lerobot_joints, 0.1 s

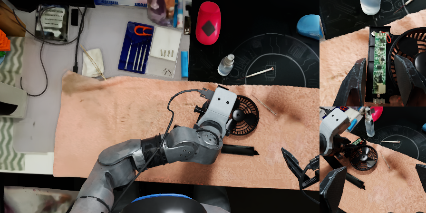R joints 28 -38 -71 -47 35 69 69, 159 -279 199, 74 33 -58, 37 -93 -5, 82. L joints -54 -4 -66 15 -82 31 68, 270 -138 40, 61 -28 -74, -43 -90 -2, 30. Camera 110 9 980, 17 -1 -98, -6 -100 0
{"right_j1.pos": 28.2, "right_j2.pos": -38.1, "right_j3.pos": -71.2, "right_j4.pos": -47.1, "right_j5.pos": 34.5, "right_j6.pos": 69.1, "right_j7.pos": 68.5, "right_grip.pos": 100, "left_j1.pos": -54.4, "left_j2.pos": -3.9, "left_j3.pos": -66.4, "left_j4.pos": 14.8, "left_j5.pos": -82.3, "left_j6.pos": 31.4, "left_j7.pos": 68.1, "left_grip.pos": 36}

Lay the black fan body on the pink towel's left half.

{"right_j1.pos": 28.2, "right_j2.pos": -38.1, "right_j3.pos": -71.2, "right_j4.pos": -47.1, "right_j5.pos": 34.5, "right_j6.pos": 69.1, "right_j7.pos": 68.5, "right_grip.pos": 100, "left_j1.pos": -56.3, "left_j2.pos": -4.0, "left_j3.pos": -63.5, "left_j4.pos": 11.7, "left_j5.pos": -85.8, "left_j6.pos": 33.8, "left_j7.pos": 72.7, "left_grip.pos": 0}
